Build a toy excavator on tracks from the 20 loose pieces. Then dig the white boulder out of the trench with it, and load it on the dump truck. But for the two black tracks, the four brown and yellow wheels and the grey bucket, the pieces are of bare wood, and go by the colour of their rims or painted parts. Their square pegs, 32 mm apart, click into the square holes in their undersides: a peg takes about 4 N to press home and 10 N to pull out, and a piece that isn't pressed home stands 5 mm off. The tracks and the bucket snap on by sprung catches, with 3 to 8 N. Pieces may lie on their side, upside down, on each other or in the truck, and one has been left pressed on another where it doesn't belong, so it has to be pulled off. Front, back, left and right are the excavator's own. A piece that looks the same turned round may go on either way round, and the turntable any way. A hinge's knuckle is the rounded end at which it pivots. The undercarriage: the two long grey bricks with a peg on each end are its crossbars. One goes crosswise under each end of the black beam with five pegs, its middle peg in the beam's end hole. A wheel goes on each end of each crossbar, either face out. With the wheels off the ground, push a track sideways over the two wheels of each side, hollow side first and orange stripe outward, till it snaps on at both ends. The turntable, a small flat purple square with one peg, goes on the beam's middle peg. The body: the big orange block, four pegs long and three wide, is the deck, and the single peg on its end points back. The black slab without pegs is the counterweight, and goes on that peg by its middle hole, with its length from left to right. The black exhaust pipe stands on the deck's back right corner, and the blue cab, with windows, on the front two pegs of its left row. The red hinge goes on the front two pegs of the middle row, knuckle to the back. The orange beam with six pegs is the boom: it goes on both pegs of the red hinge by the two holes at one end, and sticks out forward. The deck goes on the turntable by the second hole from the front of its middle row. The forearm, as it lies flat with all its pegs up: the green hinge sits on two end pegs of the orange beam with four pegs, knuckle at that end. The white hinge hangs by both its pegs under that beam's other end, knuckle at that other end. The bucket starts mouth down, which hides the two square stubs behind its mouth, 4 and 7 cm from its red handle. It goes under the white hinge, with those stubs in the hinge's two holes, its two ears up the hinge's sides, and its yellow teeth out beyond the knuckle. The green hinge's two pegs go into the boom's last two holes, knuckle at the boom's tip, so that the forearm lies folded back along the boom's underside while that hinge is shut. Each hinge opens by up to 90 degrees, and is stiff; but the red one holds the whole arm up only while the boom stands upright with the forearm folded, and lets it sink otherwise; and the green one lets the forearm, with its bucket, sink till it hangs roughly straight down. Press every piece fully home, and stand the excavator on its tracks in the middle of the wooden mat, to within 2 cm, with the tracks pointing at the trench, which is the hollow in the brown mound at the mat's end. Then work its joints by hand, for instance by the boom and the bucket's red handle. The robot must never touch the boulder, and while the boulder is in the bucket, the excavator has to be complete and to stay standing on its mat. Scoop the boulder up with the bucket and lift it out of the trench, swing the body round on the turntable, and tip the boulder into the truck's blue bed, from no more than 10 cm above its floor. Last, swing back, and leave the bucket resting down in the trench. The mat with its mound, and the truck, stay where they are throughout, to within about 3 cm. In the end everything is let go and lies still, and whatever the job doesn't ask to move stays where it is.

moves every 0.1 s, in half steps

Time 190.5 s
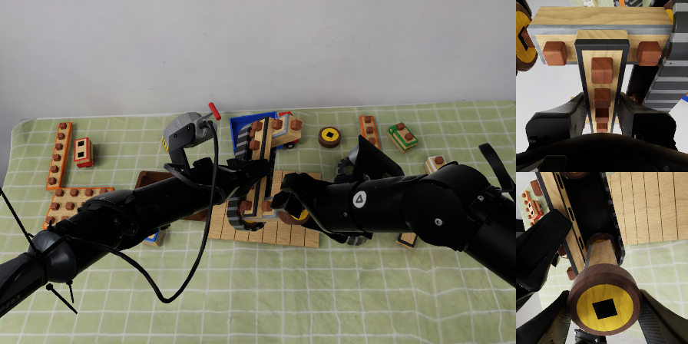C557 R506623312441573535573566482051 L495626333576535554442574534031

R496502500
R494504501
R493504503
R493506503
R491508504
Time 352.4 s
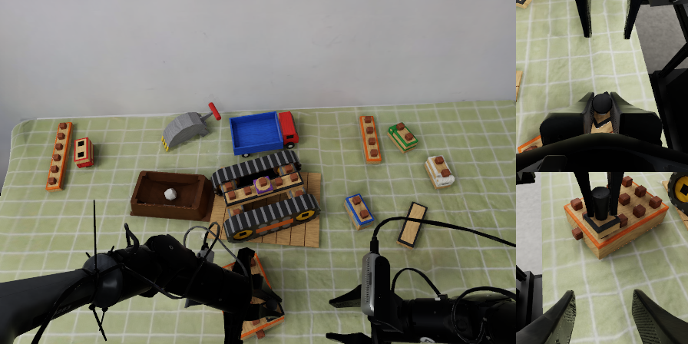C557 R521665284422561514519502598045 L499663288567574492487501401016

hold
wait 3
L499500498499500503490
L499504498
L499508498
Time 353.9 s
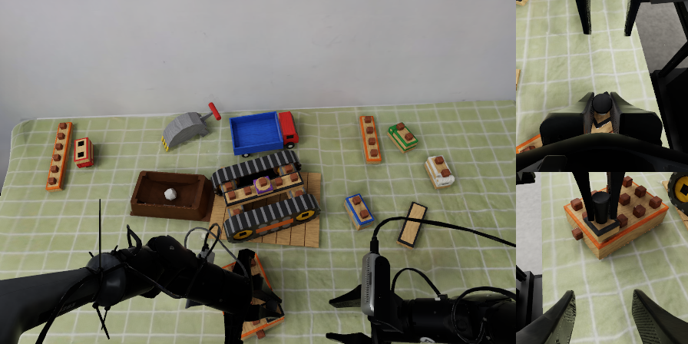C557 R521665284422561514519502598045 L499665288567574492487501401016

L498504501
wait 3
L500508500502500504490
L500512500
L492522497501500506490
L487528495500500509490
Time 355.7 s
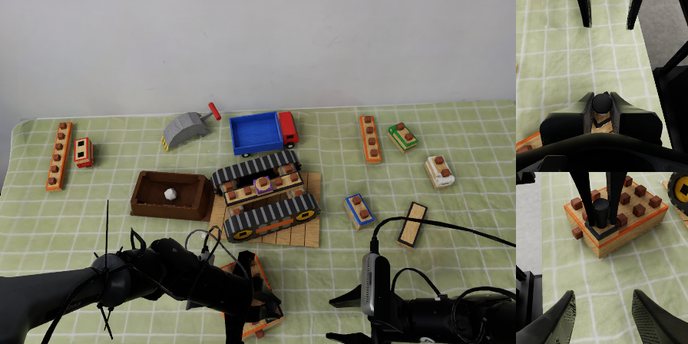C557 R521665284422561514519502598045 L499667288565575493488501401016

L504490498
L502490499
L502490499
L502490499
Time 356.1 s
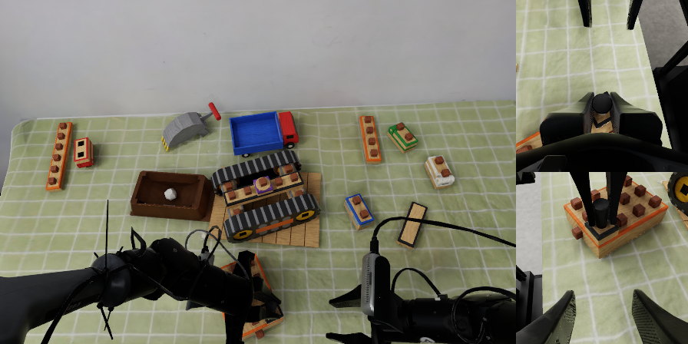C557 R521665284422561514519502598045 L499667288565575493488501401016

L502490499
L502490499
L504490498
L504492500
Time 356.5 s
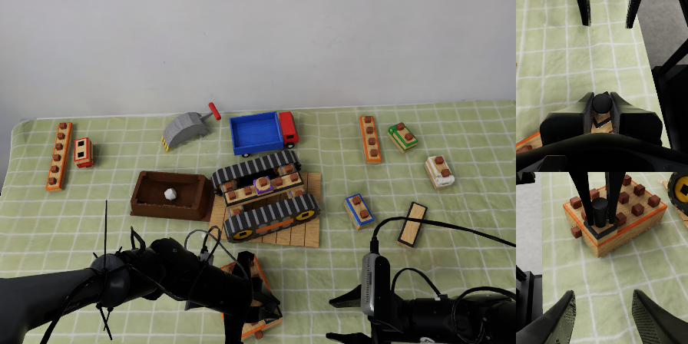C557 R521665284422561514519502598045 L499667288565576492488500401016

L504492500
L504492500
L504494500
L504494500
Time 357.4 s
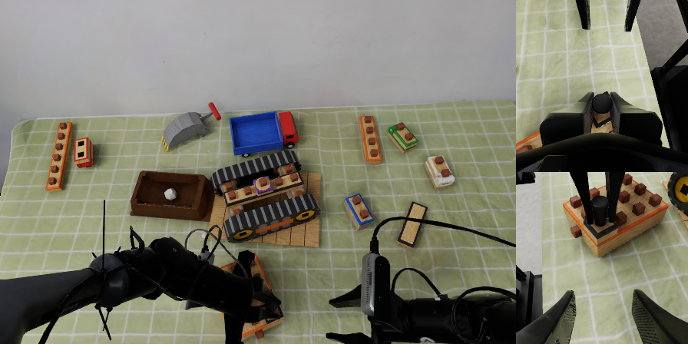C557 R521665284422561514519502598045 L499666288565575492487501401016

R505500524503506496513 L501504502
R509500549508512494513 L501506502
R517500574513520490506 L500506500500500500516
R524502588515524484500 L500506500500498500516
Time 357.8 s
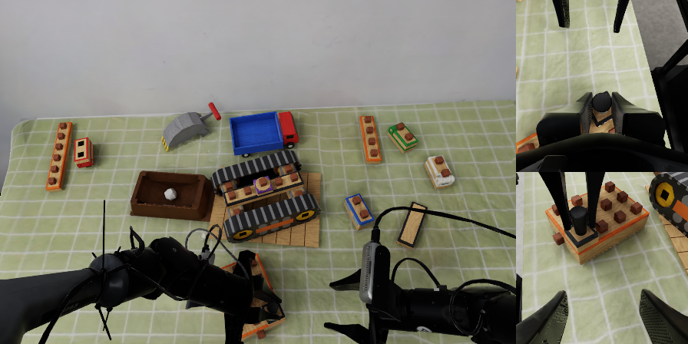C557 R522664291424562521524496597057 L499666288566575492487502401024

R526504589514526482500 L500506500498498501511
R529502590512526483500 L489498501
R532502591512528483500 L479490499
R532500587510526484500 L474484497
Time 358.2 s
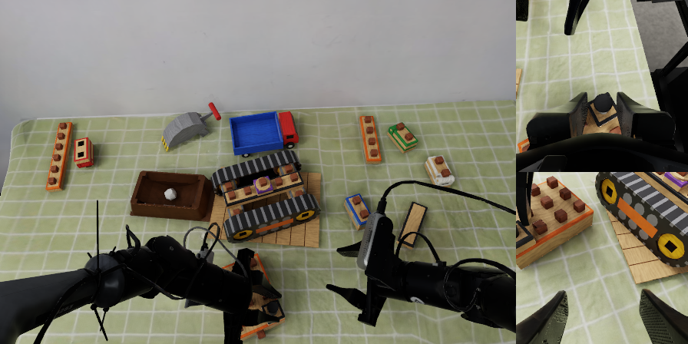C557 R525663306433564537537486592057 L499664288567574493487502401030

R535498585510528484500 L464478508503500505500
R538494586508530485500 L456476514504502509500
R537494580508528485500 L454476519507504510500
R540492581506530484500 L453478535513504514527
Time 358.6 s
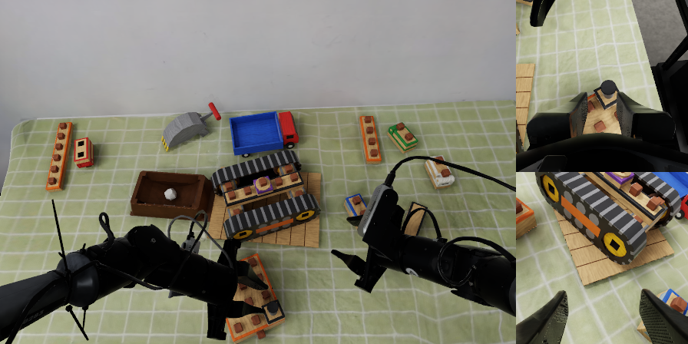C557 R530660319444565551549477584057 L493659291564576495485506401037

R542490580504532485500 L453482551519504518527
R540492572502530486500 L457486553522504518514
R545492567500532487500 L453488560525504519500
R548492566498534486500 L448490564527502520500
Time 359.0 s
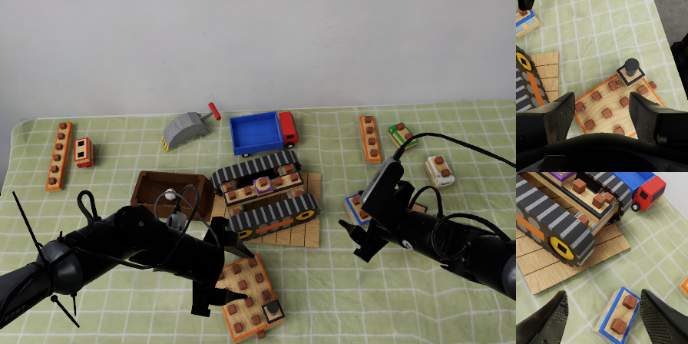C557 R535658330455566560559472576057 L487655299559581502482516403057

R544494557497530488500 L453494560524500518500
R544498552492532488500 L453496564526500519500
R545500550490534489500 L450498572529498520500
R542500542489532492500 L455498565527498516500
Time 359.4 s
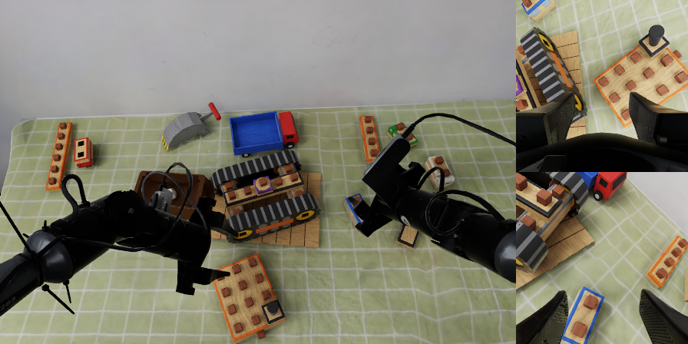C557 R542655340471569566570469564057 L480653309550585513478528407057

R540504534488532493500 L452498573530498517500
R538508529483534492500 L450498576533500518500
R535510523482530495500 L453500570530500517500
R532514516478528495500 L452500573531500519500
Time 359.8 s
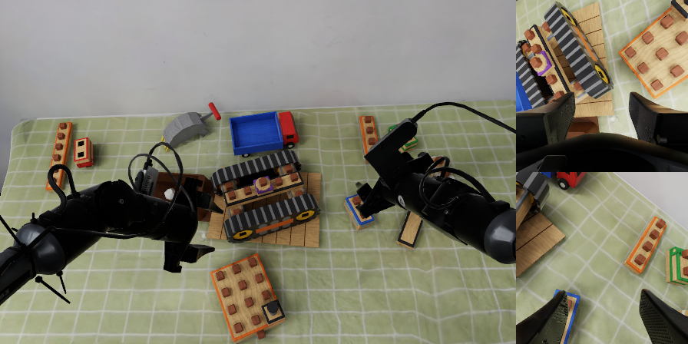C557 R547655345484574565580471553057 L473652320544586527475541412057

R528520509474526497500 L449502575532500521500
R524520504476524496500 L453504569528502518500
R518524496474522497500 L449504570529502520500
R513526490471522498500 L444502575531502523500
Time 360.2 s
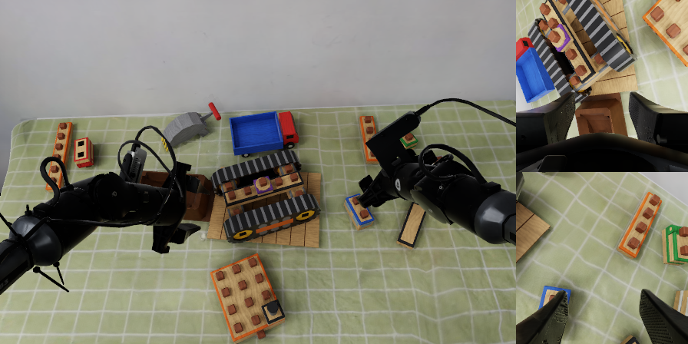C557 R550657346492581558586476546057 L466651330537584539470551419057

R510524489473520499500 L451500565527502520500
R503526483470518501500 L446498565528502522500
R499528478465518501500 L442498569529504524500
R497526479470514501500 L451500560525502521500
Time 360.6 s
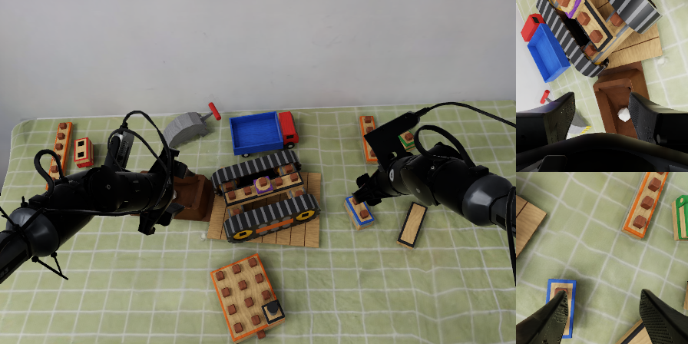C557 R550659345496588547590483540057 L460650338530581549464558427057

R491526471466514503500 L445498561527504525500
R487526467464512504500 L439496564530504526500
R486522471469510504500 L447496556526504523500
R479520465467508504500 L443494558525504526500
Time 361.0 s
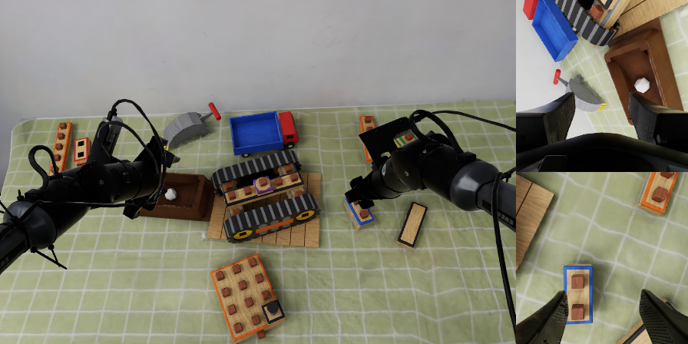C557 R547662341496595531594493534057 L451648347522576561455563437057

R472518460462508509500 L438492560527504529500
R478514466469506505500 L446494550523502525500
R486510475479502503500 L441492549524502528500
R498508486488500499500 L434492553526504532500
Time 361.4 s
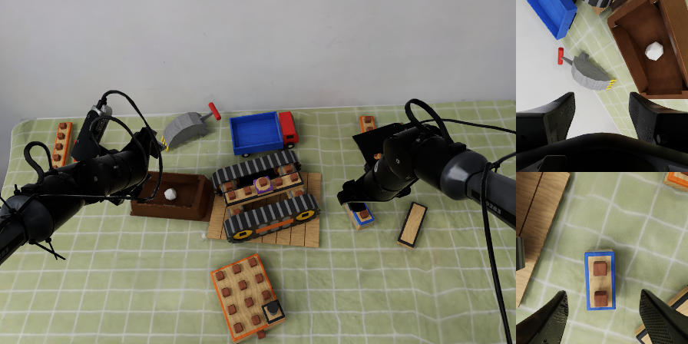C557 R543664337493598519595501532057 L442647354513571569445563445057

R503506492492500497500 L446494545521502526500
R504506494495500498500 L440492546521504530500
R504506494495500498500 L434490548522504534500
R502506495 L445492539520502528500
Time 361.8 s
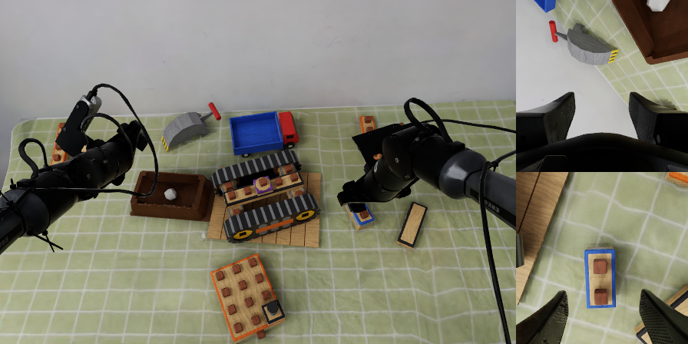C557 R544664336493598518595501532057 L433645361505565576435560453057

R503504496 L441492539519504531500
L433492540521504536500
L421492544520504543500
L417492543522504547500
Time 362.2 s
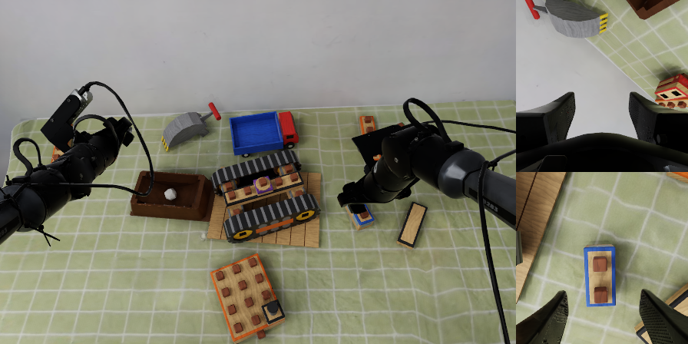C557 R544664336494598517595501532057 L424644366497558581425552460057

L414500538518504549500
L413504536518504547500
L414518529511506548500
L417528525508508549500
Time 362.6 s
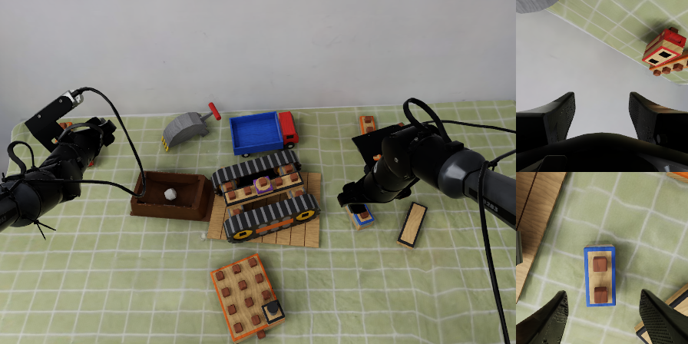C557 R544664336494598517595501532057 L409646371484549586412533465057

L428548516501508544500
L440562508496508539500
L451564503495508531500
L467548500497506521500
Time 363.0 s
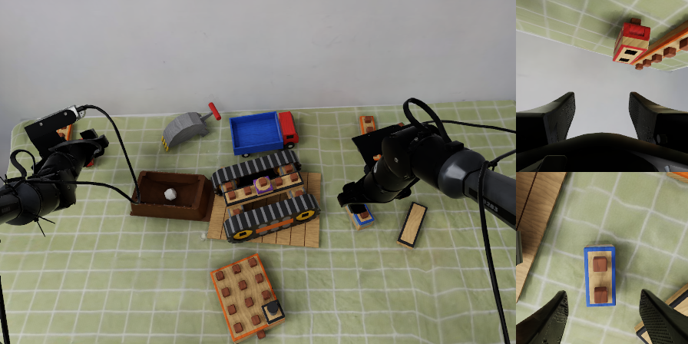C557 R544664336494598517595501532057 L400655373479548585406514469057

L476544496495506518500
L481542493495506513500
L481542491495506513500
L482540491494506511500
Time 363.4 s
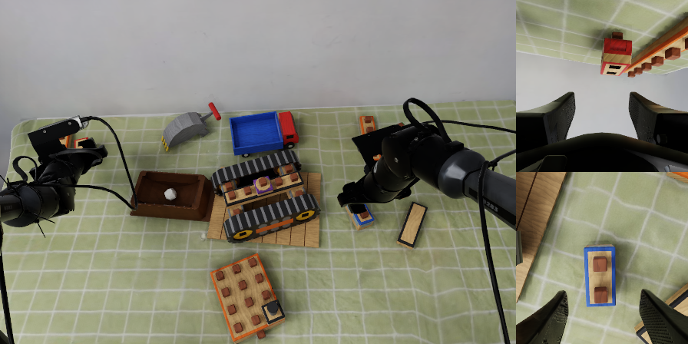C557 R544664336494598517595501532057 L396660372478549584405507471057

L488534493496506511500
L490530493497504508500
L490528493499504507500
L490526493499504507500
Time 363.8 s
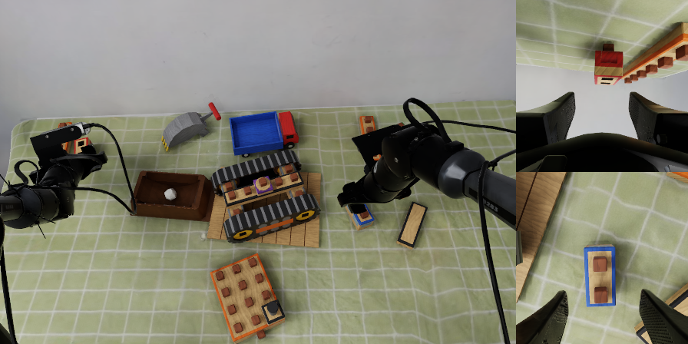C557 R544664336494598517595501532057 L395664372478550584404503472057

L490526493498504505500
L492526493498504505500
L495520494
L497514495
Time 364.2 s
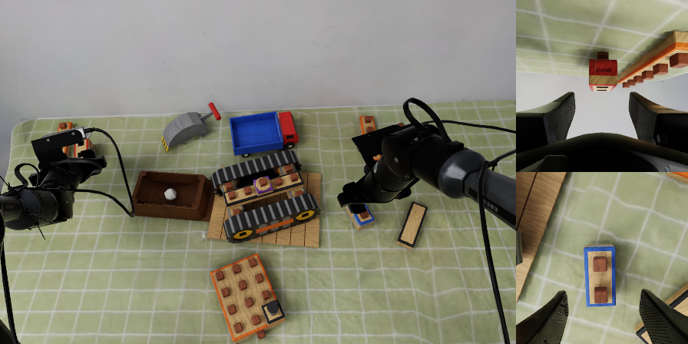C557 R544664336494598517595501532057 L394666371478551583404501474057

L497512495
L498510496
L498512496
L498508496
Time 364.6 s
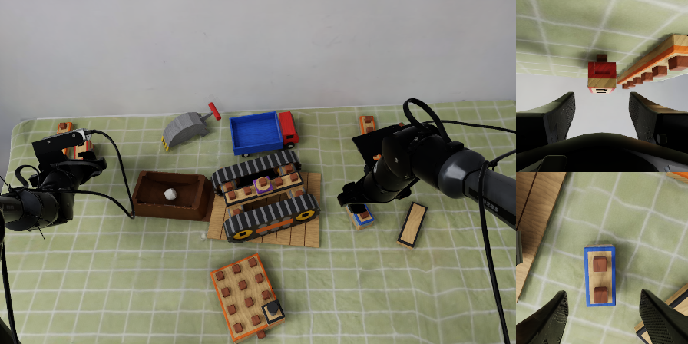C557 R544664336494598517595501532057 L394667371478551583403501474057

L499506498
hold
hold
hold
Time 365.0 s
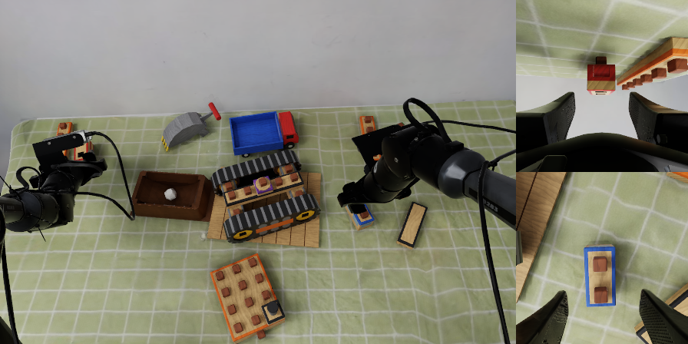C557 R544664336494598517595501532057 L393667371478550584403500474057

hold
R498512501 L497506508
R497526504 L493512519
R496542506 L491516533
R496546506 L489512543
